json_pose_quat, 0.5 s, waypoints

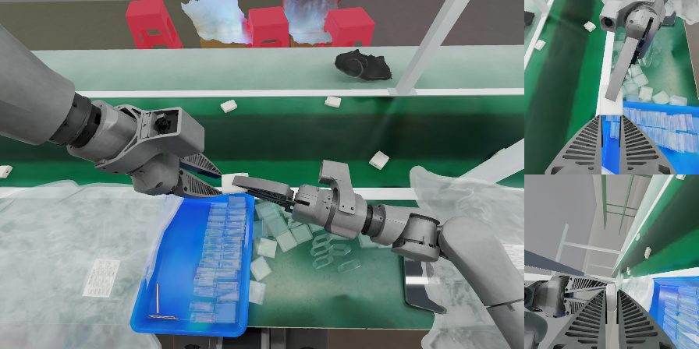R 539 -3 185, 28 96 1, 17 -4 -99, 17. L 536 49 193, 20 -40 -90, -98 -9 -17, 30. Camera 317 -57 585, 52 2 -85, 2 -100 -2
{"right": {"position": [0.539, -0.003, 0.185], "rotation": [0.692, -0.702, 0.041, -0.162], "gripper": 0.017}, "left": {"position": [0.536, 0.049, 0.193], "rotation": [0.080, 0.707, -0.669, 0.215], "gripper": 0.030}}

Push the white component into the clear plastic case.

{"right": {"position": [0.539, -0.004, 0.185], "gripper": 0.014}, "left": {"position": [0.535, 0.046, 0.194], "rotation": [0.083, 0.708, -0.667, 0.214], "gripper": 0.029}}
